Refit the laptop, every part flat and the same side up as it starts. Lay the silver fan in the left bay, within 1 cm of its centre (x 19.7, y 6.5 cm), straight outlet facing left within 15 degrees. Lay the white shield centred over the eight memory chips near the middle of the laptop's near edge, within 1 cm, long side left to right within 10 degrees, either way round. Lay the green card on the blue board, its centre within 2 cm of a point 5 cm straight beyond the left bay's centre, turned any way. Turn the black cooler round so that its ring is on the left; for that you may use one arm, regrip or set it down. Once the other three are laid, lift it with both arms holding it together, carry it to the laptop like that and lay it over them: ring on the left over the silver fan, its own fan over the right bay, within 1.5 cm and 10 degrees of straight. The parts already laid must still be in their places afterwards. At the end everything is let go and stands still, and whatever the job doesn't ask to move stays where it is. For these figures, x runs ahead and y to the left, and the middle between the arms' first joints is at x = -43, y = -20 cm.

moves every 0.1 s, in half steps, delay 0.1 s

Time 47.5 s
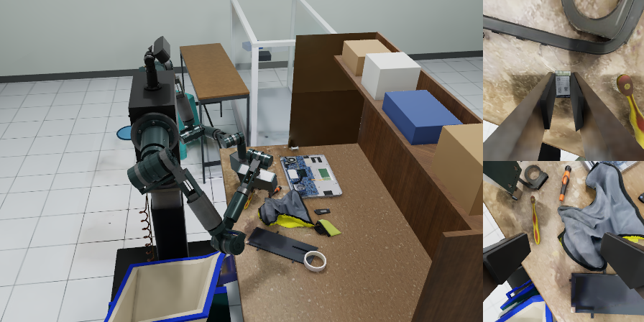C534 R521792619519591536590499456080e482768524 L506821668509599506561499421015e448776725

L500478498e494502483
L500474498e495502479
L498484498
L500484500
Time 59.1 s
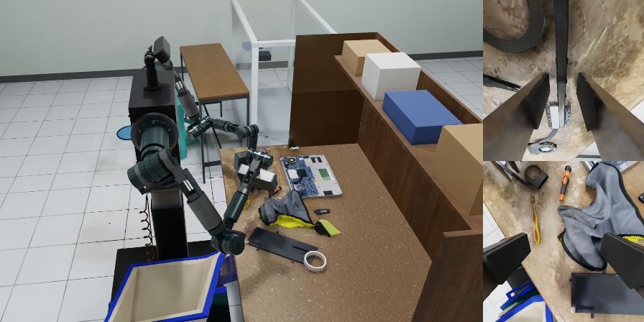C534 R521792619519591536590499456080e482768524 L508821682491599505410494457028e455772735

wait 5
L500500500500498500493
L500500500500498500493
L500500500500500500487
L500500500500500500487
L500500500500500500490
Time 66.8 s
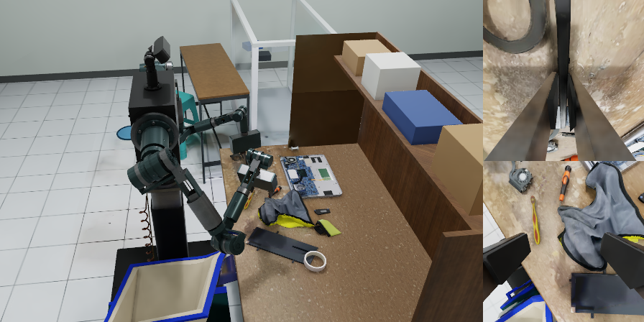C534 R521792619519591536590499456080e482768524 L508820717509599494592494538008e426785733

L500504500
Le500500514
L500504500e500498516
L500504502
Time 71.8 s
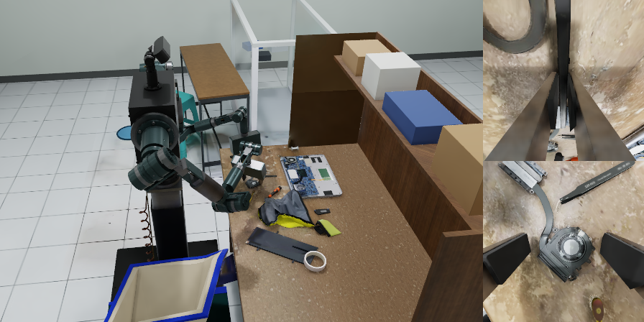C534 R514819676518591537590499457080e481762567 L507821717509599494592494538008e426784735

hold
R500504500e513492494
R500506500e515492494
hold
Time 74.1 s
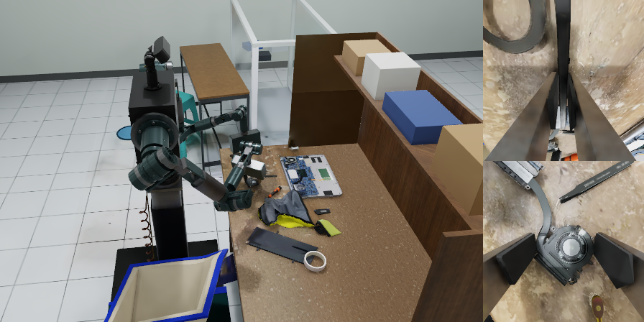C534 R514817675518592536590500456064e484760566 L507817717508599494592495538008e427784734

R502476500e519484496 L502476500
R502486500 L500486500
hold
hold
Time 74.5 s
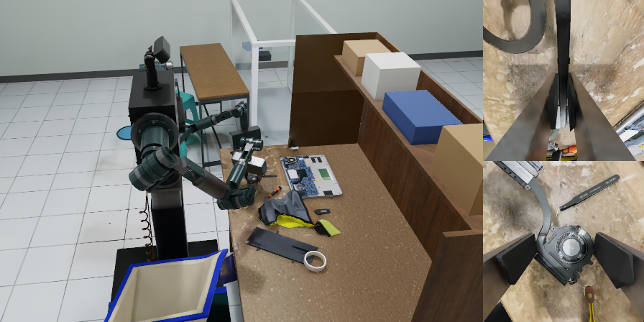C534 R514814675518591536590500456064e486758566 L508814717509599494592494539008e429784734

hold
R510498497 L512500498
R521496497500502500490 L525498497
R525496497500502498490 L529496498500504500492
R523496497 L529494498
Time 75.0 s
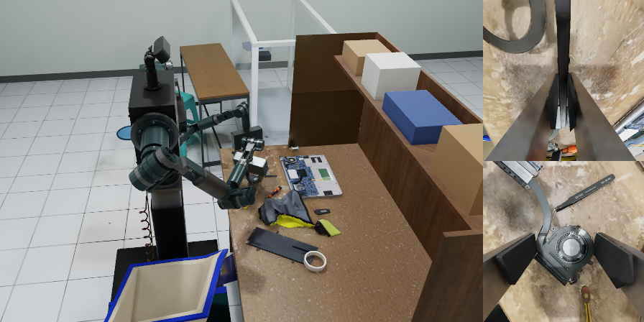C534 R516814675518591536589500455063e487757566 L510814716508599494593495537008e432783734

R523496495500502500490 L529494498500504500492
R525496495 L529496496
R517498496 L521498497e518492515
R516500498500502498490e514486498 L520498499500504500492e518492519
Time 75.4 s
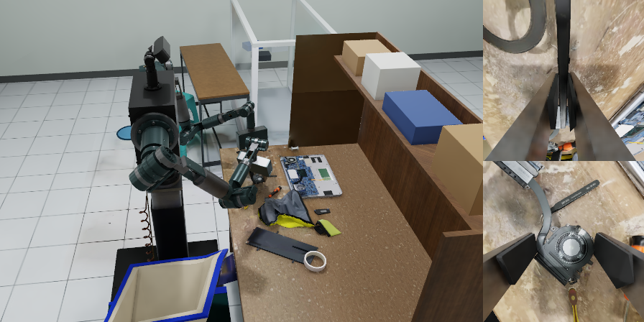C534 R521813674519591536588500453063e488756565 L516813715508599493593495536008e437781734

R521500497e516484498 L524498499
R525500495498502500490 L529498498500502498492
R525500495 L527500498500504500492
R523498497500502500490 L527500498
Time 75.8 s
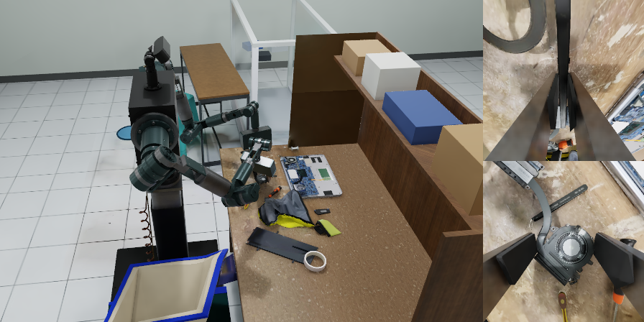C534 R526813673520591535587499452063e490754565 L521813715508599493594495534008e441779736

R523500497 L529498498500504500492
R514500498500502498490 L519498496e516490514
R517500496 L518500498e516490516
R521500497500502500490 L526500500500502498492
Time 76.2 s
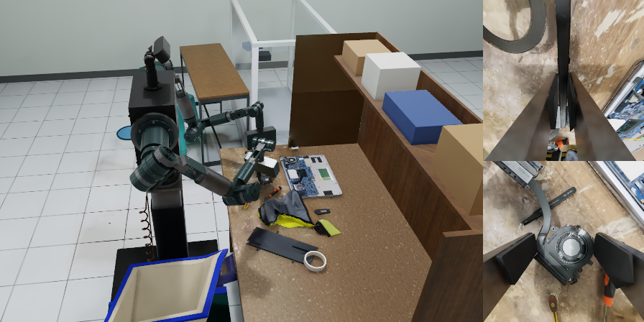C534 R530813673521591535586500449063e491753565 L526813714507599493595495531008e446776737

R523500497 L531498498
R523500497500502500490e514484500 L529498498500504500492
R523500495e514482500 L527498496
R525498495498504500490 L529498496500504500492
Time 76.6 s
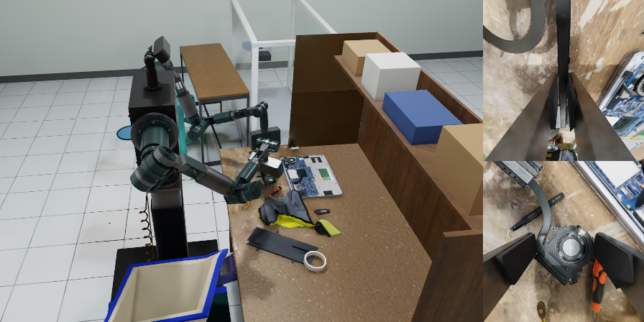C534 R535813672522591535586499448063e493751566 L532813714508599493595495530008e451774738

R516500498 L520500499
R516500498 L520498499500504500492e518486513
R521500497500502500490 L525498497e522484515
R523498497 L528500500502502498492
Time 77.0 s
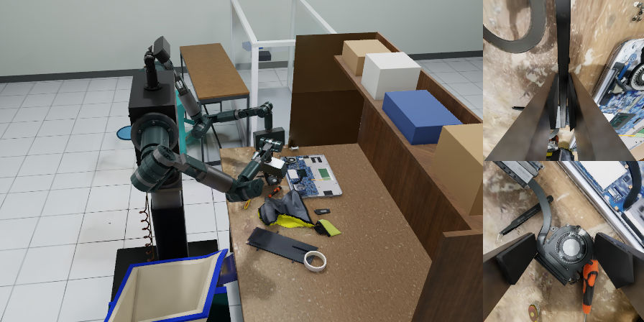C534 R539813671522591534584499446063e494749566 L537813713507599492596495528008e455771738

R523500495500502500490 L527500498502504500492
R523500495 L527498496
R523500497500502500490 L529498498500504500492
R516500498 L520498499
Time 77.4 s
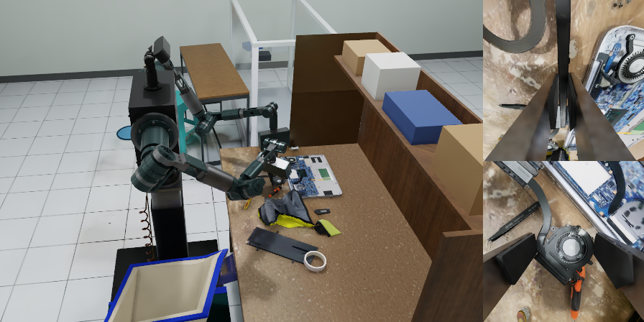C534 R544813670523591533583499444063e495747567 L543813712507599492597495526008e460767738

R516498498500502498490 L520498499
R521498497 L525500495500504500492
R523500497500502500490e512482504 L527500496e523478509
R523500497e511480506 L527498498500504498492e523478511
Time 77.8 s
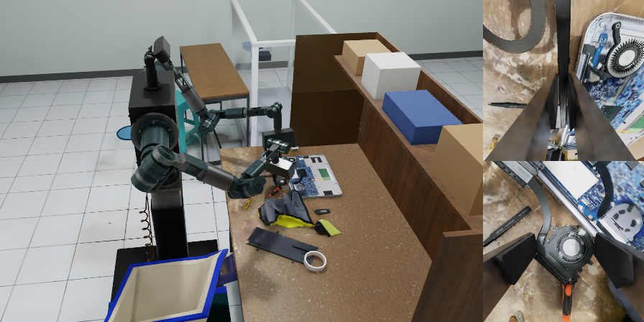C534 R548813669524591533582499443063e496746567 L548813711507599492597495524008e464764738

R525498495498504500490 L528498500
R523498497 L529498498500504500492
R516500498 L519498496
R516500498500502500490 L519498496500502500492
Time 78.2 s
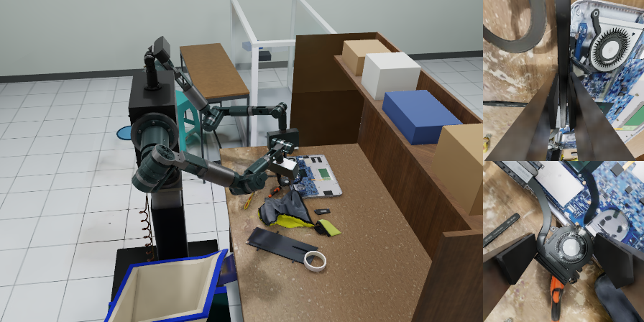C534 R553813669525591532581499441063e497743569 L554813711507599492597494522008e469759739

R521500497 L525500497500504500492
R523498497500502500490 L527498498e524472505
R523498497500504498490 L529498498500504500492e525468505
R523500497 L529500498
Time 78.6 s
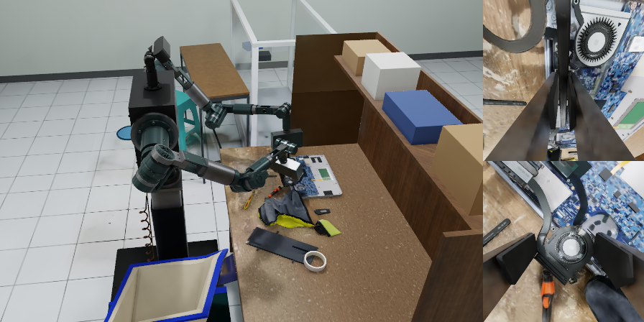C534 R557813668525591532579499439063e498741570 L559813710507599491598495520008e473754738

R523500497500502500490 L529498498500504500492
R514498498 L519498496
R514500500 L517498496
R516502498500502500490 L521500497
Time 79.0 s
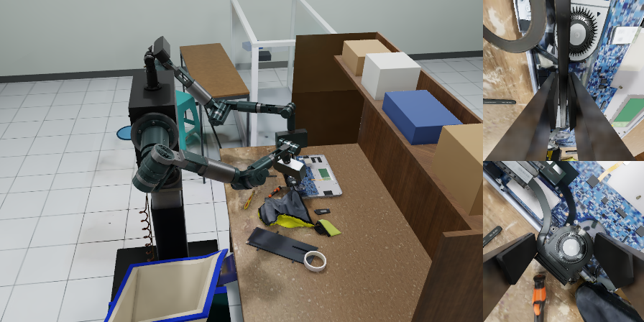C534 R562813667526591532578499438063e498739572 L564813709507599491598495518008e477748737

R516502498 L521500497500504500492
R514502498 L518500498e518472504
R512500500500502500490 L516500498e515474506
R512500498 L514502502502502500492
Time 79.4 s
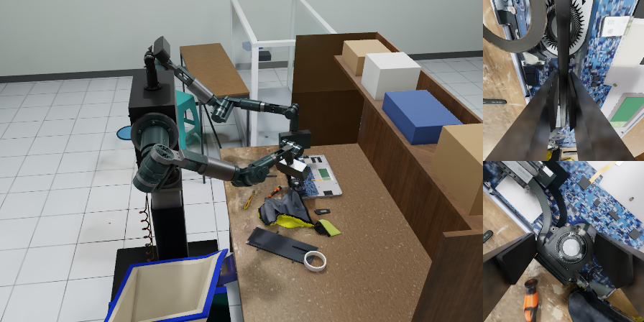C534 R565813667526591531577499436063e499737574 L568813709506599491599495516008e480744736

R510500499 L512500498
R510500499 L512500500
R508500499 L510498497500502500492
R508500499500502500490 L508498497
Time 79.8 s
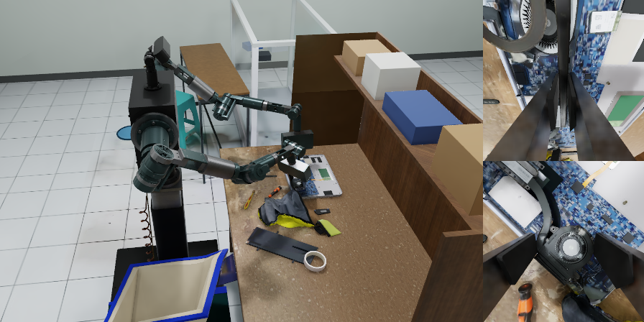C534 R567813667527591531577499436063e499735575 L570813708507599491599495515008e483740735

R506500501 L508500499
R506500501 L508500499e509484505
R506500499 L508500499500502500492e509482507
R504500499 L506500503
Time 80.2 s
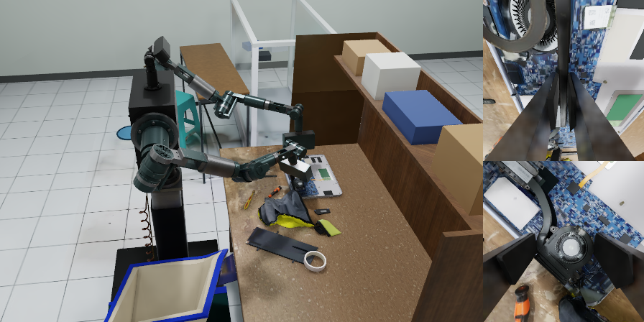C534 R568814666527591531576499435063e499734576 L572814708506599491599495514008e485736734

R504502501 L504502499
R504502501 L504502499
R502502500 L504502501
R502502500 L504502501
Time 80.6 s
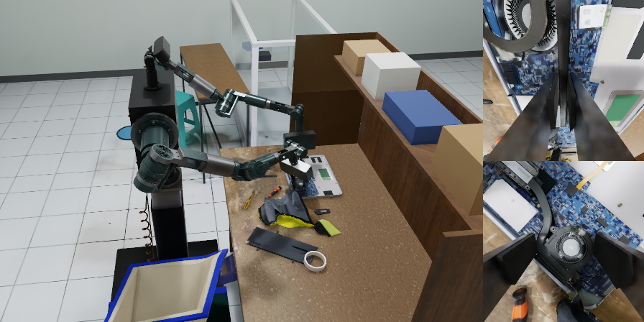C534 R569814666527591531576500435063e499733577 L573814708506599491599495514008e486734733

R502504500 L502502498
R502504500 L502502498
R502502500500502500490 L504504501
R504502499 L504504499e505488505
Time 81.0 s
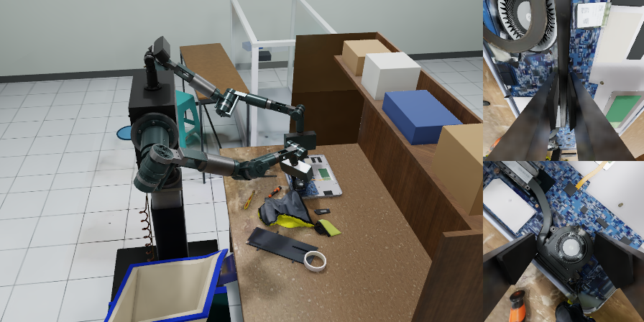C534 R570815666527591531576500435063e498733578 L574815708506599491599495514008e487732732

R504502501 L504502499e505488507
R502502500 L504502503
R502502500 L502502500500502500492
L502502500
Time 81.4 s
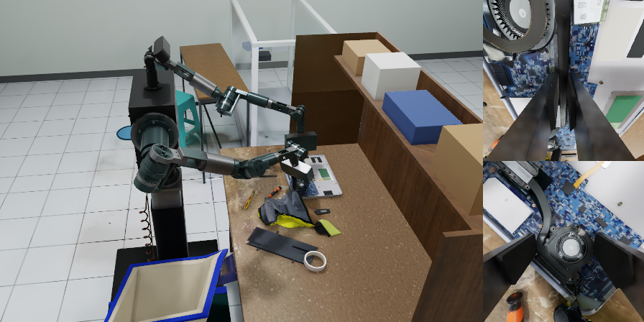C534 R570815666527591530575499434063e498732579 L574815708506599491599495513008e488730732

hold
hold
hold
hold
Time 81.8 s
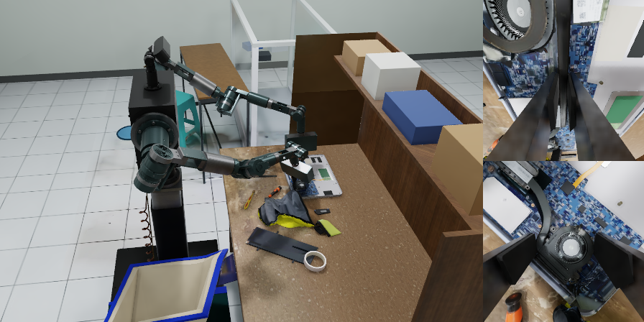C534 R570815666527591530575500434063e498732579 L575816708506599491599495513008e488729731

R500504500 L500502498
R500506500 L500504500
R500506500 L500506500
R500506500 L500508500
L500504500
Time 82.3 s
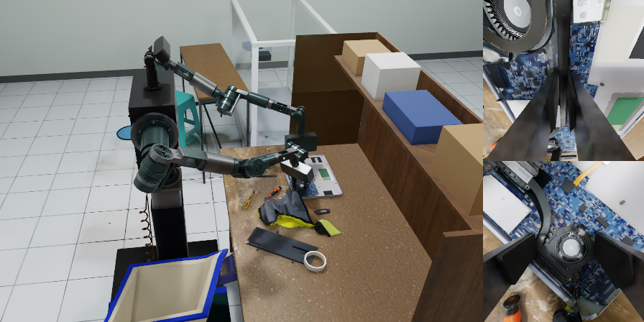C534 R570816666527591530575500434063e498732579 L575816708506599491599495513008e488729731

hold
R500500500500500500514 L500500500500500500514
R500500500500500500513 L500500500500500500511
hold
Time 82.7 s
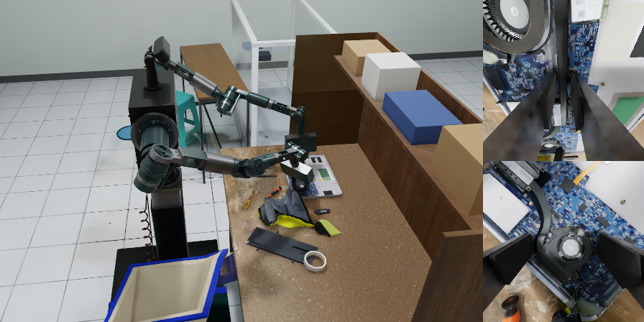C534 R571817666527591530575500434074e498732580 L575817708506599491599495511017e488729730

hold
hold
hold
R500488500 L500488498
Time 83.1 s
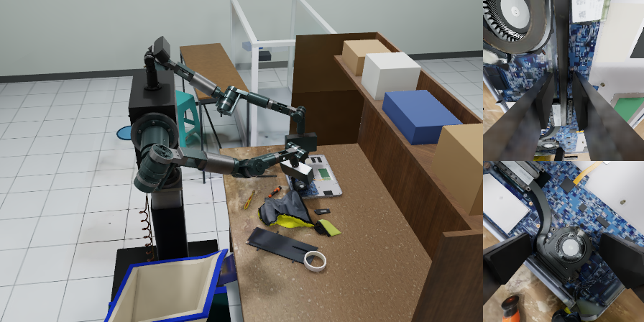C534 R571817666527591530575499434076e498732579 L575817708506599491599495512019e488729731

R500476500 L500476500
R500480502 L502480500
R498482500500500500504 L498482500500500498540
R496476499 L496476499500500500540
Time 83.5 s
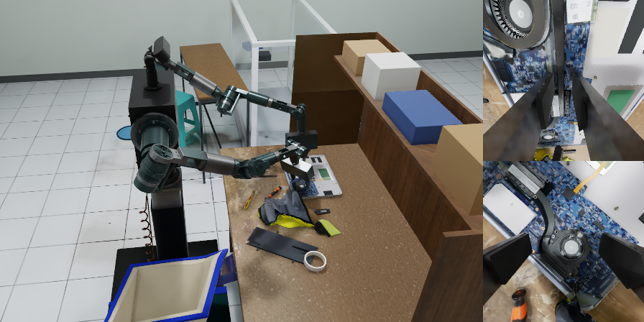C534 R570813667527591531576500434077e499732578 L575812707507599491599494512029e488729732

R496472499 L498474500500500500539e499498522
R496472497 L496472499500500500521e499500524
R498480498 L497478504500500498506
R496482499 L494480501
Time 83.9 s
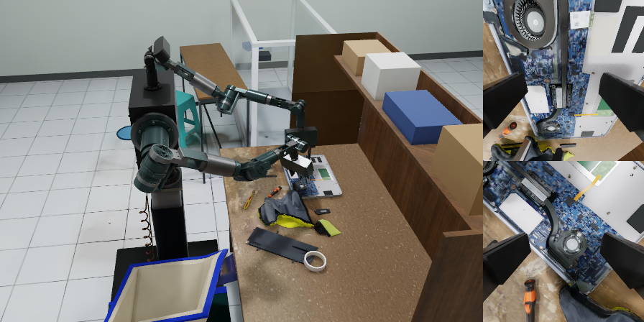C534 R569807666527591531576500435079e500733575 L574807707507599491599494512079e487730736

R492476499 L490478499
R492474499 L490476499
R492476499 L490474497
R492480499 L494482499
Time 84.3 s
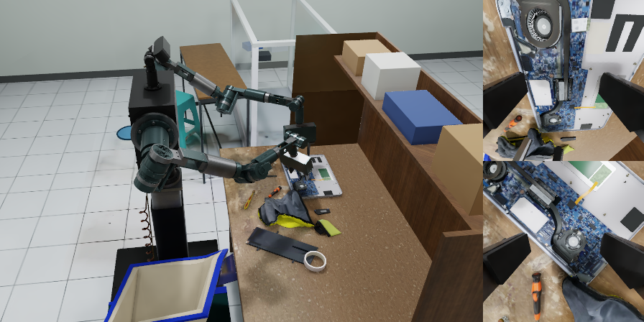C534 R567802666527591531576500434079e501733573 L572802707508599491599494513079e486732740

R498490500 L498492502
hold
hold
hold
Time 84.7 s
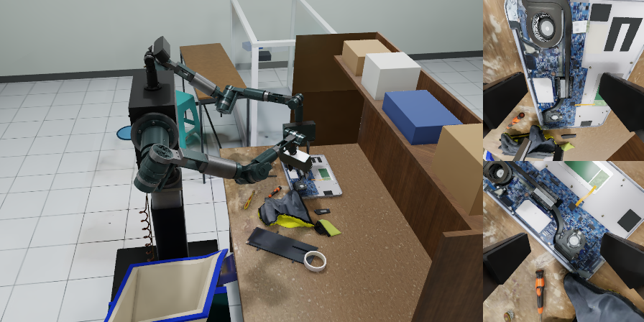C534 R567800666527591531576500435079e502733572 L572800708508599491599493512079e486732741

hold
hold
hold
hold
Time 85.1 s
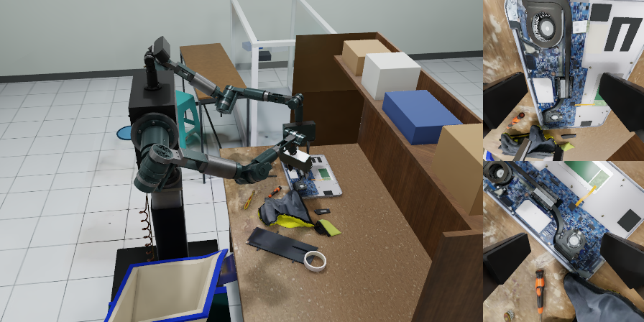C534 R567800666527591531576500435079e502733572 L572800708508599491599494513079e486732741

hold
hold
hold
hold
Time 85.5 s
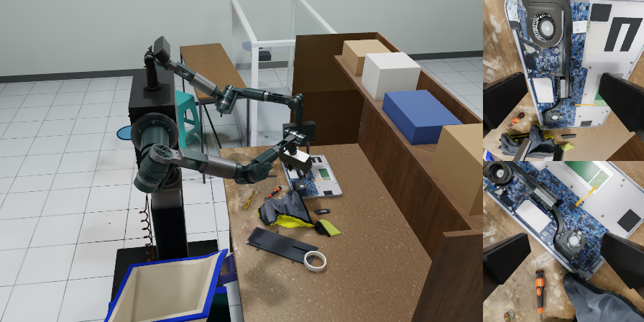C534 R567800666527591531576500435079e502733572 L572800708508599491599494513079e486732741

hold
hold
hold
hold
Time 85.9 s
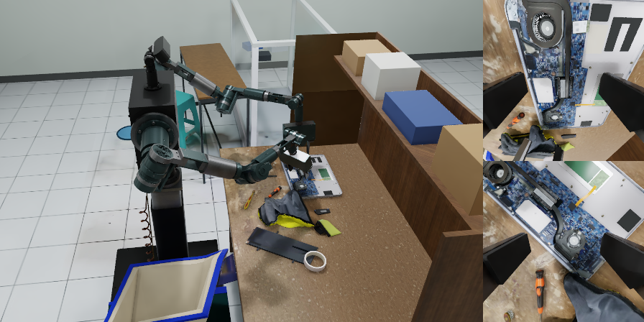C534 R567800666527591531576500435079e502733572 L572800708508599491599494513079e486732741

done
